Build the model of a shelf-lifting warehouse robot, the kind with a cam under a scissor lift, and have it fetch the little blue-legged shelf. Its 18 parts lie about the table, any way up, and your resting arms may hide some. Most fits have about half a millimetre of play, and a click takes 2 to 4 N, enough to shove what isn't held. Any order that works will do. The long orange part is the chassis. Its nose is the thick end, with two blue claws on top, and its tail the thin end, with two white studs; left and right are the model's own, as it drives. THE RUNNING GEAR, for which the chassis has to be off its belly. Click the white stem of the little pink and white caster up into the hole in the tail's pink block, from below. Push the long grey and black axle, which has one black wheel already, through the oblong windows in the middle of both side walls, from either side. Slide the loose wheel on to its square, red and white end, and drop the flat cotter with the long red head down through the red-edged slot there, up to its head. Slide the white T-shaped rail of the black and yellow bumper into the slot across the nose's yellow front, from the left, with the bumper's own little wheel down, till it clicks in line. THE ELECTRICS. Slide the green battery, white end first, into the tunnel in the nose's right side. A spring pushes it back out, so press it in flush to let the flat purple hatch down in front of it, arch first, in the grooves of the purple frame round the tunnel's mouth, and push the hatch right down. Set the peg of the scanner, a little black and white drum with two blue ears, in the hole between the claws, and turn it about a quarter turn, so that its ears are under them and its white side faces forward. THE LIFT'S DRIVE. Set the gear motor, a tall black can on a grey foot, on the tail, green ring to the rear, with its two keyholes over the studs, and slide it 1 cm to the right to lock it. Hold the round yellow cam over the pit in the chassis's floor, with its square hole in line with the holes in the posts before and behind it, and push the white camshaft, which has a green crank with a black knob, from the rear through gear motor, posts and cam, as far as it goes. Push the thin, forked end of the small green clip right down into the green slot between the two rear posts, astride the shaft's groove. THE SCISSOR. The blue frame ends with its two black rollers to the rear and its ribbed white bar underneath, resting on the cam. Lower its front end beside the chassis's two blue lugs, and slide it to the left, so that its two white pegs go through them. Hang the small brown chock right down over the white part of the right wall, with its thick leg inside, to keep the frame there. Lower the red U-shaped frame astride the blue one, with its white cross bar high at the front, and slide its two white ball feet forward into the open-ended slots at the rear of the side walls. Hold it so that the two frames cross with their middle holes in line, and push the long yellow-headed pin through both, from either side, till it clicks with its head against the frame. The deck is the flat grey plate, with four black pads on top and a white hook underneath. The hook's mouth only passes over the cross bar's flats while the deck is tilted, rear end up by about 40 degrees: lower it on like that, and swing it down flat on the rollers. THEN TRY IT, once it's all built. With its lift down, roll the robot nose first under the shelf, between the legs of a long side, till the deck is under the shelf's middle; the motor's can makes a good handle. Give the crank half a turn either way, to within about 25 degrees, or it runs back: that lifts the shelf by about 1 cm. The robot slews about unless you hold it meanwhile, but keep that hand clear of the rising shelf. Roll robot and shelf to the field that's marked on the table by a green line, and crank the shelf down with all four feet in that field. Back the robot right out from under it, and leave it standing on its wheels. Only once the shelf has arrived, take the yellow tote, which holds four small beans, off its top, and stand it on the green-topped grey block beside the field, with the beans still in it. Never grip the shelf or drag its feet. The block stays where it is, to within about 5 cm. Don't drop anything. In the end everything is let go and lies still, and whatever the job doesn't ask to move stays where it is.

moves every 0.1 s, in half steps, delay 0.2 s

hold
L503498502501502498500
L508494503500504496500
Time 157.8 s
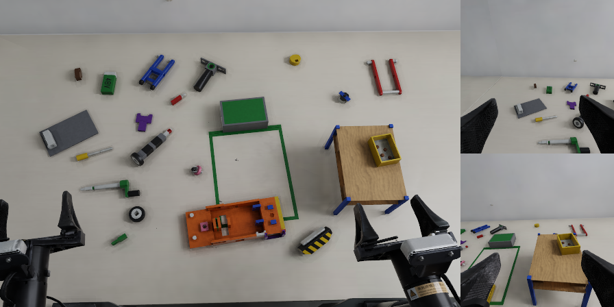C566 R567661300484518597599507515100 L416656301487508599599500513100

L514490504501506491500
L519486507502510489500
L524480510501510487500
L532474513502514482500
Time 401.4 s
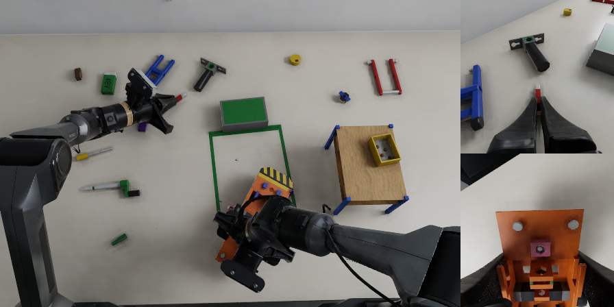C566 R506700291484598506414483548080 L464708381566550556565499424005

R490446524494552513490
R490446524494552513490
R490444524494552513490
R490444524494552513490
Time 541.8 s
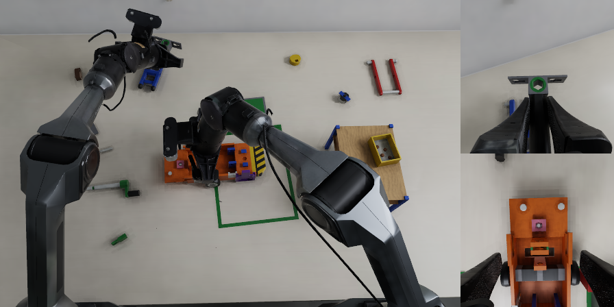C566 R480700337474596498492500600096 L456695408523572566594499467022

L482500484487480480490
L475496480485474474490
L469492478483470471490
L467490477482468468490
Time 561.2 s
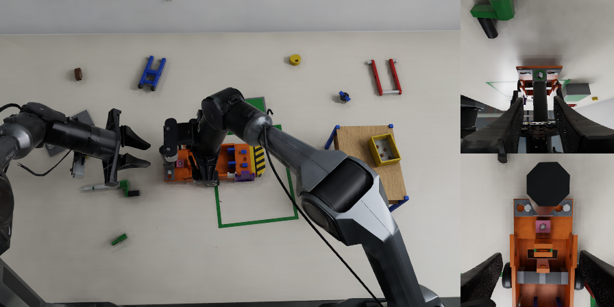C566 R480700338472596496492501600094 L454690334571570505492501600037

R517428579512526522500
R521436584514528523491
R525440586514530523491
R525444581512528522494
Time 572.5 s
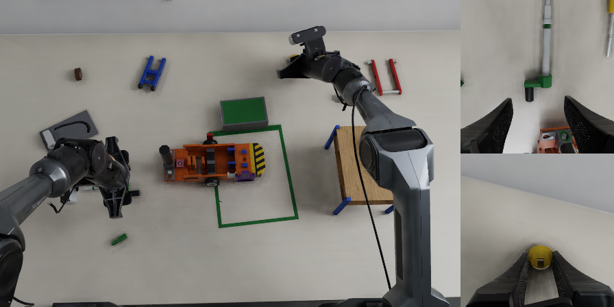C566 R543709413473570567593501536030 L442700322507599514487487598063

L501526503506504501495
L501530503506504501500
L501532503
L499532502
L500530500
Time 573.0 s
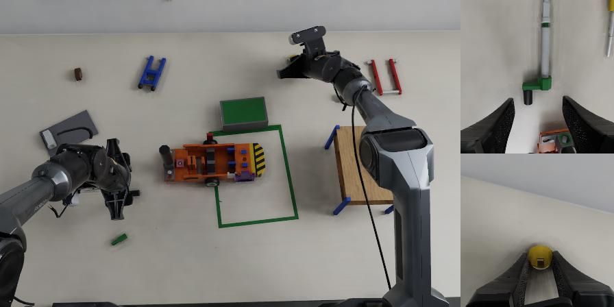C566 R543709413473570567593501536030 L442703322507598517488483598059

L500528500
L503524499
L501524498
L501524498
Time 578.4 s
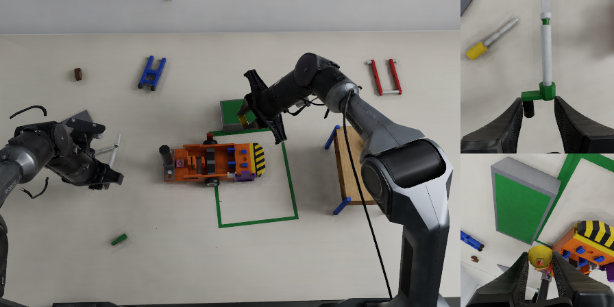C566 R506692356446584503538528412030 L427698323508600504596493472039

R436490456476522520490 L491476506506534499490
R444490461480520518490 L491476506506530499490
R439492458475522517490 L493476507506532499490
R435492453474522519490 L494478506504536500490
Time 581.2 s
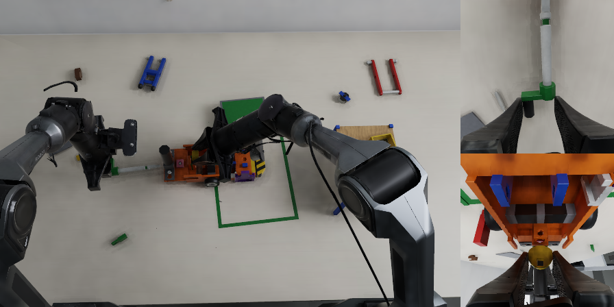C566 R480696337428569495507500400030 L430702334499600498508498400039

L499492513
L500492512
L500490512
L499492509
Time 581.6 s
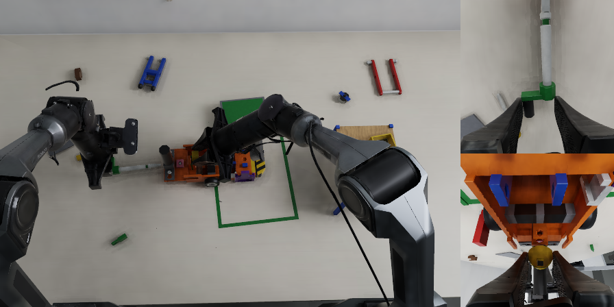C566 R480696337428569495507500400030 L430703335499600498508498400039

L500494504
hold
hold
hold
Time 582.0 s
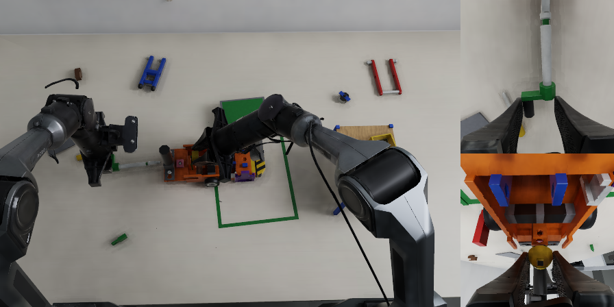C566 R480696337428569495507500400030 L430702336499600499508499400039

R499500502501502491490
R501498503502502482490
R501498503502502473490
R498496503505502470490
R498494503505502470490
R498494503505504470490
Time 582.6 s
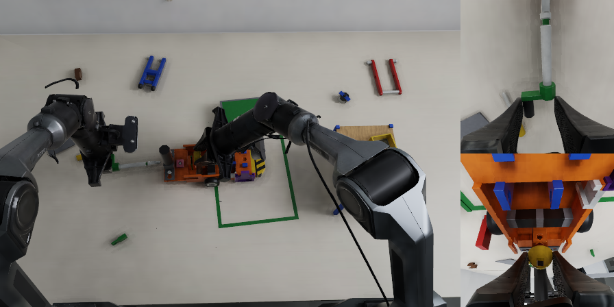C566 R481697338435576495507499400030 L430702336499600499508499400039

R499496502504502479490
R499498502503502488490
hold
R496498502
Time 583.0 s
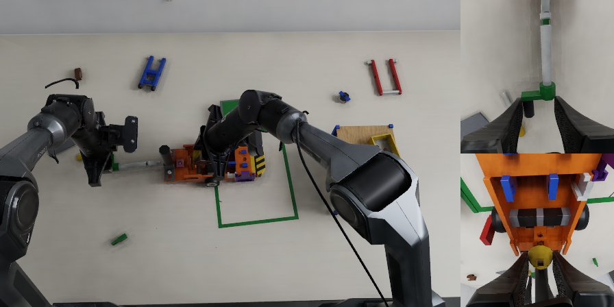C566 R481696337446584496505499400030 L430702336499600499508499400039

R495496504
R495496504
R495498504
R496498502
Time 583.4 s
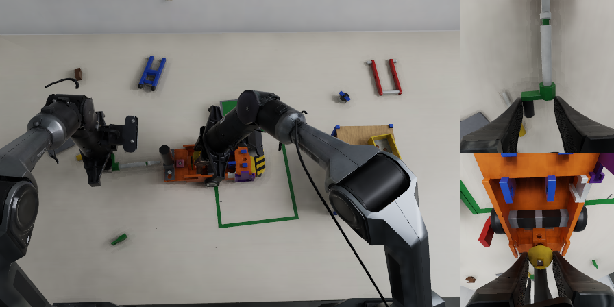C566 R482696337447585496505499400030 L430702336499600500508500400039

hold
hold
hold
hold
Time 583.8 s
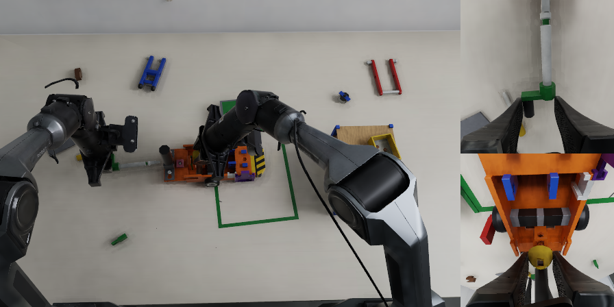C566 R481696338448585497506500400030 L430702336499600500508500400039

R499502502
R497504501
R497508501
R497508498
R498506499
R497504501
R496504500
R494504499
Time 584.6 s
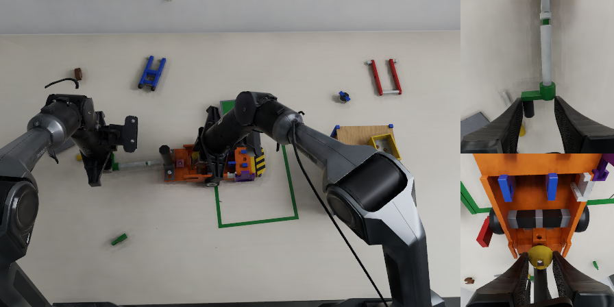C566 R481697337448585496506499400030 L430702336499600500508500400039

R491502499
R488500500
R491500504499500509490
R497500505499500516490
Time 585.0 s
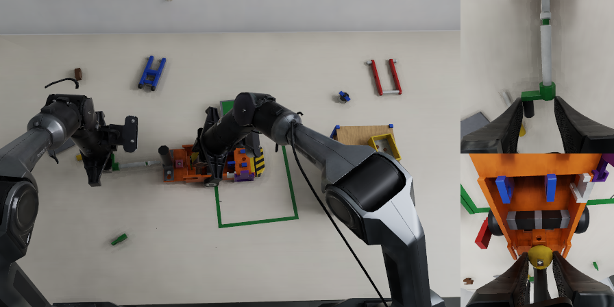C566 R480697337448585496506499400030 L430702336499600500508500400039

R500500504501500522490
R504502505500502523490
R500500500500500500490
R500500500500500500490
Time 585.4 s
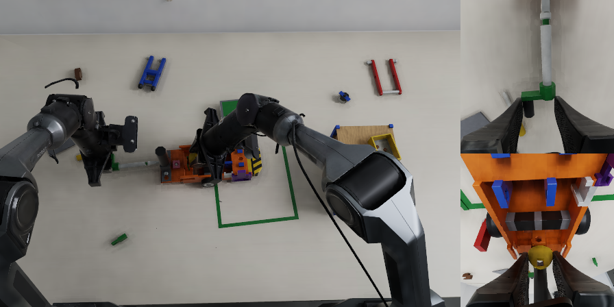C566 R479698337442581495507499400030 L429702336499600500507500400039

hold
hold
hold
hold
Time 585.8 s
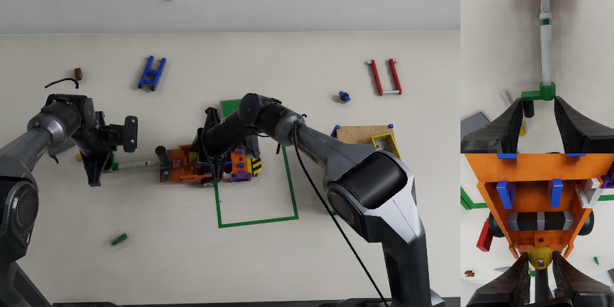C566 R479698338441581496507500400030 L429702336499600500507500400039

hold
hold
hold
hold
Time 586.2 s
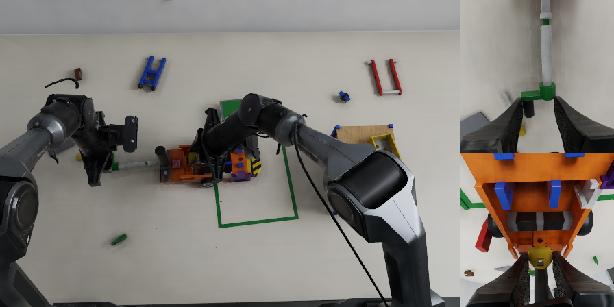C566 R479698337441580496507500400030 L429702336499600500507500400039

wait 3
R500502500499500509490
R497504501498500518490
R497506501498500522490
R499504502499500525490
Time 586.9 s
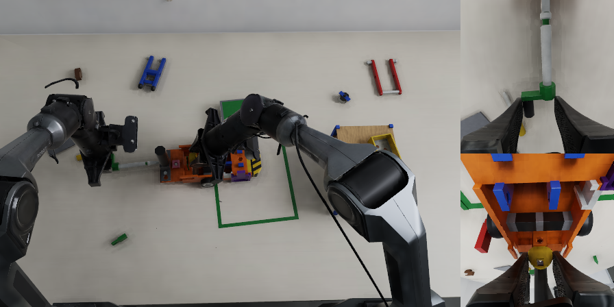C566 R479698337439579496507500400030 L429702336499600500507500400039

R498504503500500519490
R498504503499500513490
R498508503500500507490
R499510502
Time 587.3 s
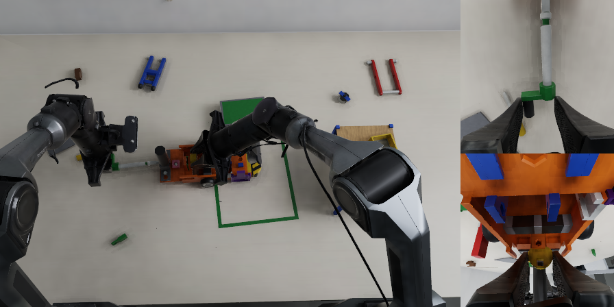C566 R479699337430571495506499400030 L429702336499600500507500400039

R499514502
R499516502
R499514502
R500510500
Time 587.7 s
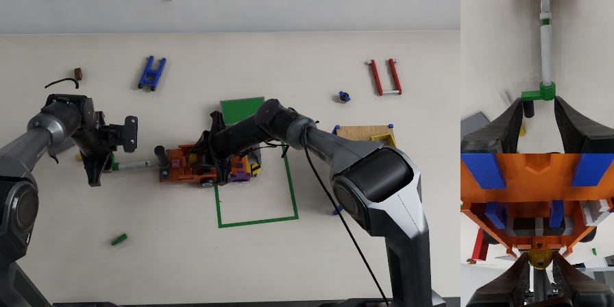C566 R479699337428569495507500400030 L429702336499600500507500400039

R499506502
R499506502
R499506502
R499506502
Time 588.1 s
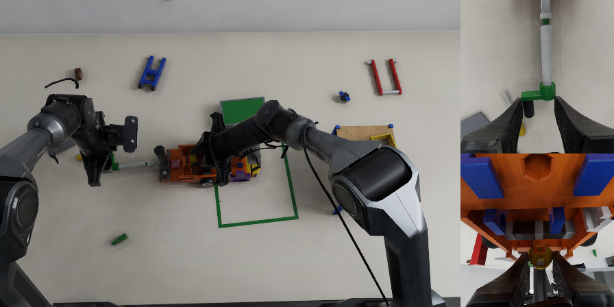C566 R479700337428569495507500400030 L429702336499600500507500400039

R499504502
hold
hold
hold
hold
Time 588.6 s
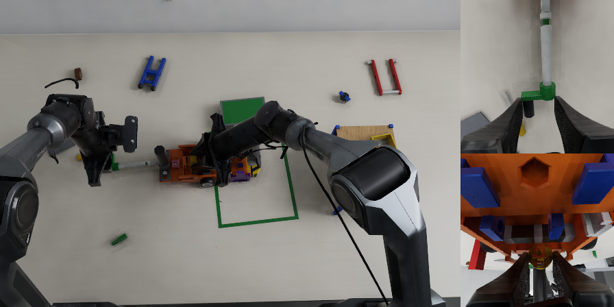C566 R479701337428570495506499400030 L429702336499600500507500400039

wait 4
R500504500
R500510500
R500512500
R500512500
R501512498
R501510498
R501510498
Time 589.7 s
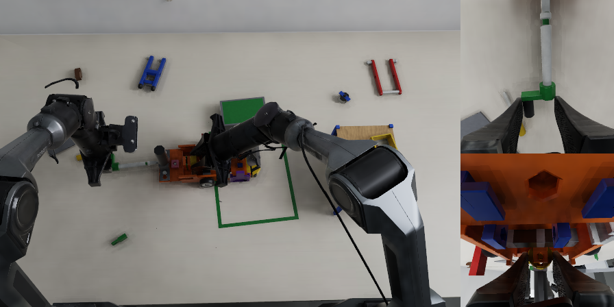C566 R479703337428569495507500400030 L429702336499600500507500400039

R501510498
R504510498
R504510498
R504510498
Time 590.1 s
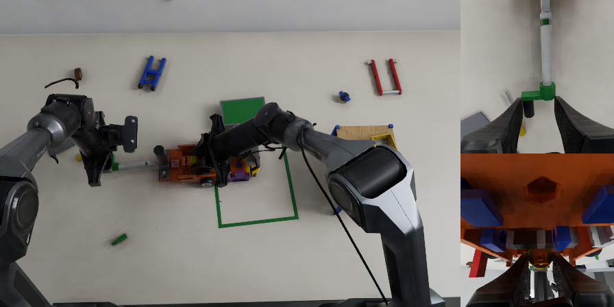C566 R479703337428569495506500400030 L429702336499600500507500400039

R504510498
R504510498
R504510498
R504510498
R504508498
R504508498
R504508498
R504508498
R504506498
R504506498
R502506497
R502506497
R502506497
R502506497498500496490
R502506497499500494490
R502504497498500492490
R499504497499500490490
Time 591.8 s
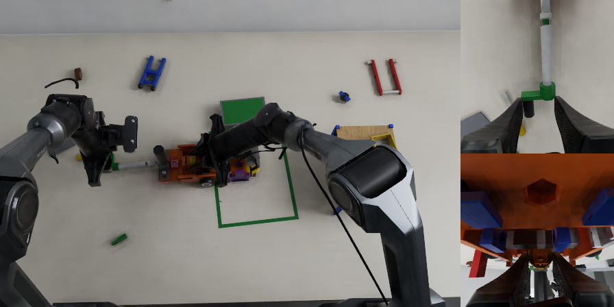C566 R479703337427569496506500400030 L429702336499600500507500400039

R495494497500498493490
R494490499
R494490499
R494488499
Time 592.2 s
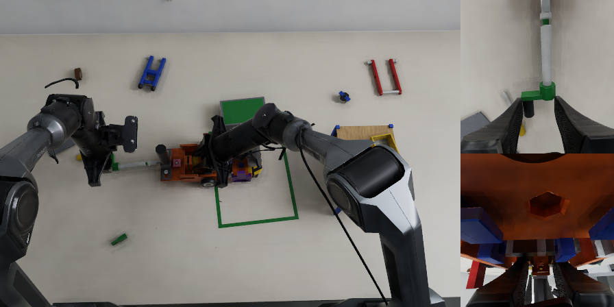C566 R480705338431572496505499400030 L429702336499600500507500400039

R494488499
R494490499
R494490499
R494490499
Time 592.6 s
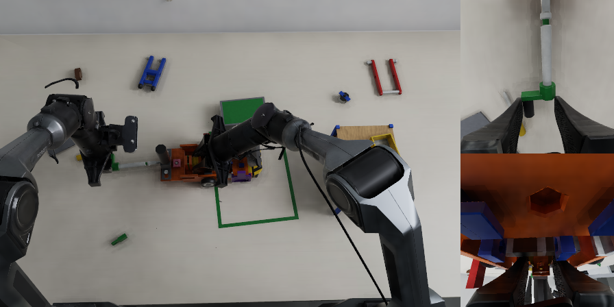C566 R480705338432573495505499400030 L429702336499600500507500400039

R496490500
R496490500
R496492500
R496492500
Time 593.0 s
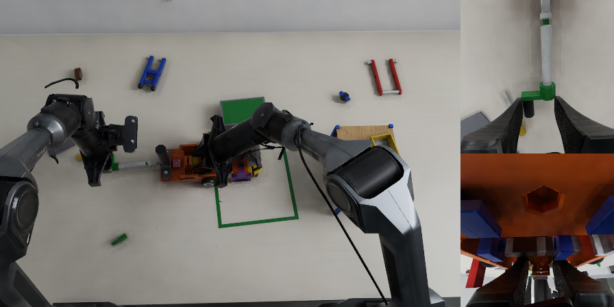C566 R480705338432573495506499400030 L429702336499600500507500400039

R497492501
R497492501
R497494501
R497494501
R497494501
R497494501
R497494501
R497494501
R499496502
R499496502
R499496502
R499496502
R499496502
R499494502
R499494502501502503490
R499492502
R499492502500502504490
R502494501
R503494499
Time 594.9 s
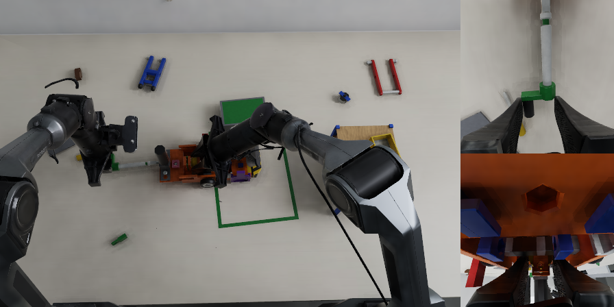C566 R479705337431573495506499400030 L429702336499600500507500400039

R504504498
R507514497
R508518495
R508516495
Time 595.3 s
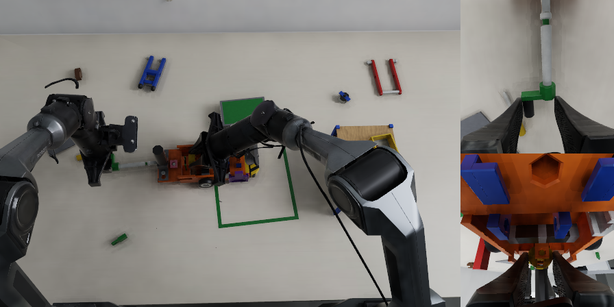C566 R478701338429571496506500400030 L429702336499600500507500400039

R507516497
R506514499
R506510499
R504508500
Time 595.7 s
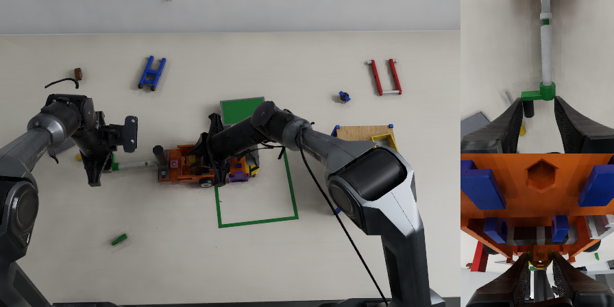C566 R478702337430571495506500400030 L429702336499600500507500400039

R503504502
R502502504
hold
hold
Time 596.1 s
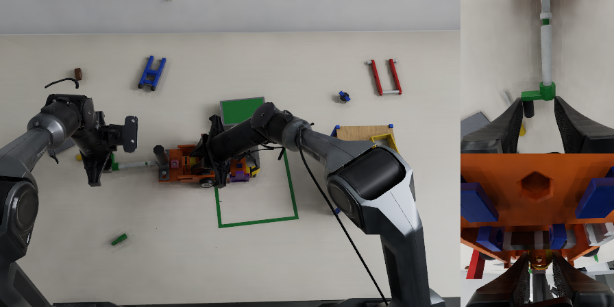C566 R479703337430571495506499400030 L429702336499600500507500400039

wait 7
R499502502503500499490
hold
R501504503
hold
hold
hold
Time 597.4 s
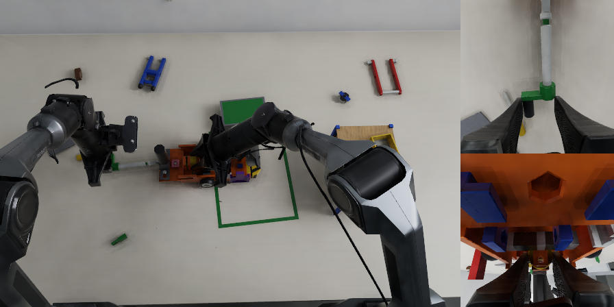C566 R479703337430572496506499400030 L429702336499600500507500400039

hold
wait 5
L504500505496506502490
L506500509492512505490
L509502508490516505490
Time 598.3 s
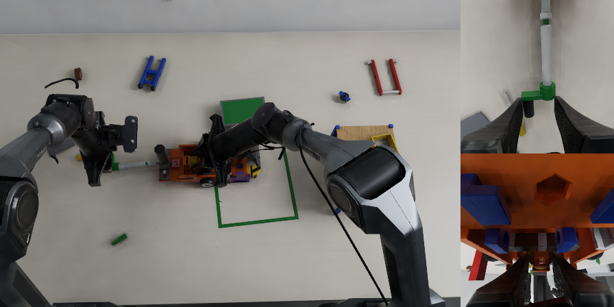C566 R479704338430572496506500400030 L430702336499600500507500400039

L506508501488512504490
L503510495491506504490
L500510493492502502490
L499510490493500500490
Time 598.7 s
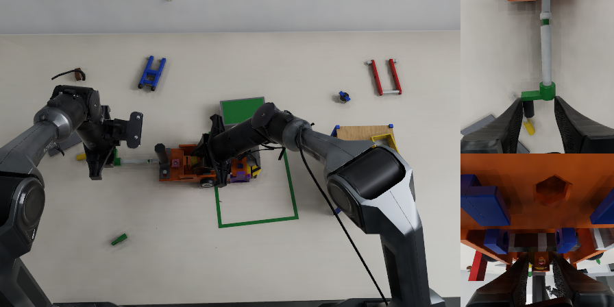C566 R479704338430572496506500400030 L431701339497600499501499400039

L498510492493500500490
L498510492494500501490
L498508492
L499504494
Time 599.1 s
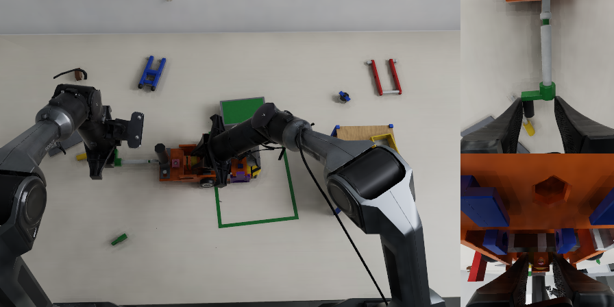C566 R479704337430572496506500400030 L431701339497600497500497400039

L499504494
L498504496
L499502497
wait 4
L501500498
L504500498
L507500500
L509500501
L512500500
L513500501
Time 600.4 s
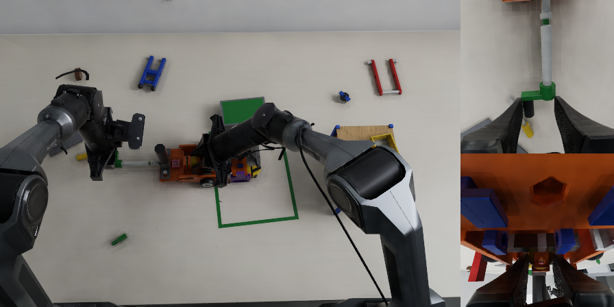C566 R479704337430572496506500400030 L431702338496600496500496400039

L515500502
L520500503
L521500504
L526502504
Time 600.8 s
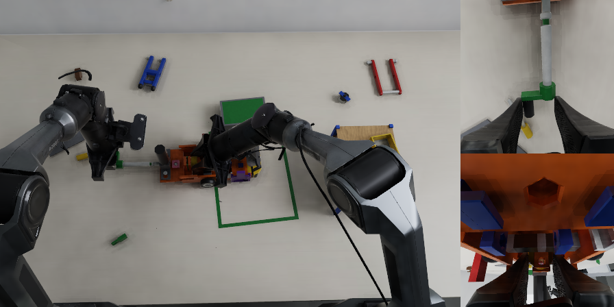C566 R479704337430572496506500400030 L432702338495600495500495400039

L528502503
R496496500 L531502503
R496496500 L532502501
R496498500 L535502500
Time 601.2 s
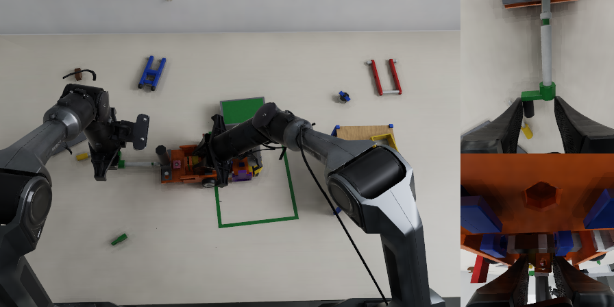C566 R480704338431572496505500400030 L433702338494600495500495400039

R496498500 L535504500
R497498501 L529502502
L528502503
L533502504
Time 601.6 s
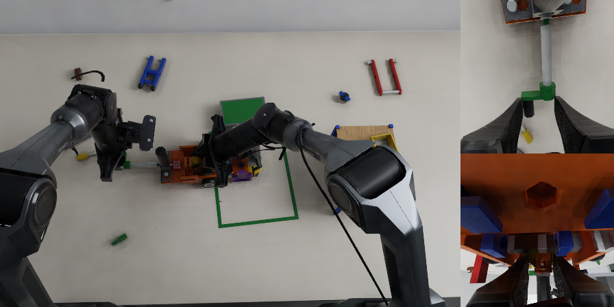C566 R480704338431572496506500400030 L436702337494600495499495400039

L532502506
L525502506
L517502506
L513502506
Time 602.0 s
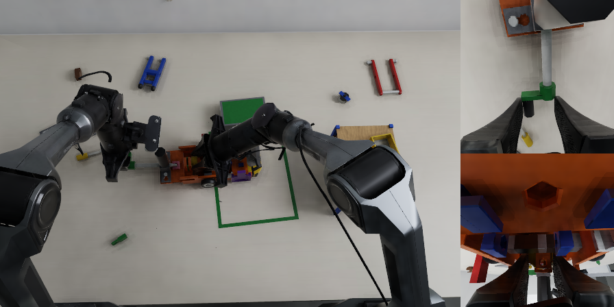C566 R479704338431572496506500400030 L439702337494600496498495400039

L513502506
L511502505
L510502504
L507500504
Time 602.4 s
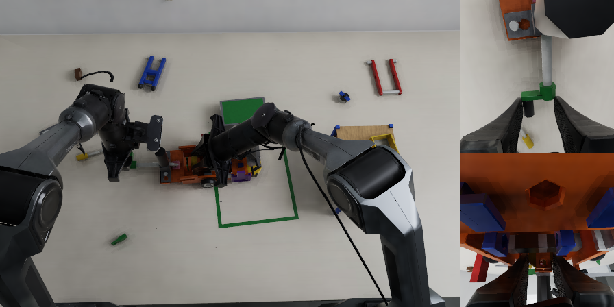C566 R479704338431572496506500400030 L440702337494600495499495400039

L504500505
hold
hold
hold
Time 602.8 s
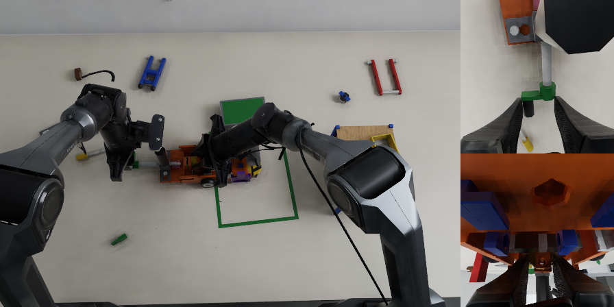C566 R479704338430572496506500400030 L441702338495600495500495400039

hold
R501498498 L502498501
L505498503
L510498504
R501498498 L514496504
R502498497 L515496502
R500498496 L518498502
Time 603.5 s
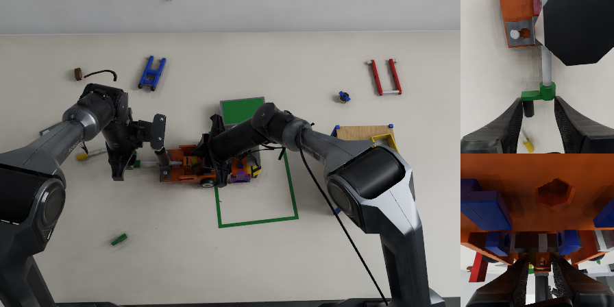C566 R479704338430572496506500400030 L442702338495600496500496400039

L514498500
L513498498
L513498498
L510498499
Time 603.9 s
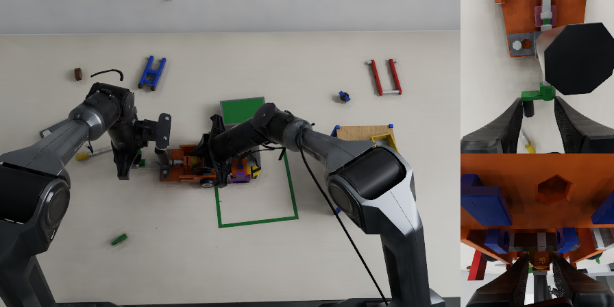C566 R479704337430572496506500400030 L445702339496600496500496400039

L510498499
L507498500
hold
hold
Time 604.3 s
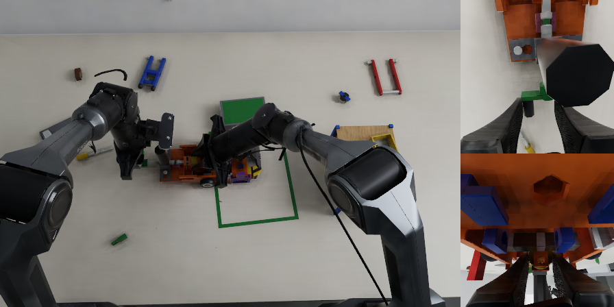C566 R479704337430572496506500400030 L446702339495600496500496400039

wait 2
L503498499
R500502500 L508498498
L513498498503500499490
R501502503 L515498498
L513498498
